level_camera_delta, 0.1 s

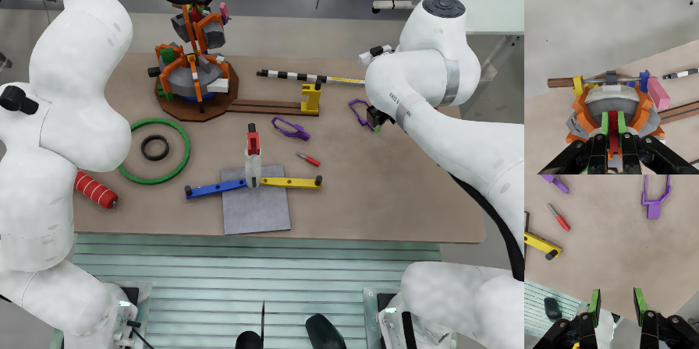R 301 828 537, 0 100 -1, 87 0 49, 40. L -159 800 876, 6 98 21, 96 0 -30, 13. Camera 1036, 1 90 44, 100 -1 0

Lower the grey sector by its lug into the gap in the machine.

R500500500500500500501 L501520500491500502487
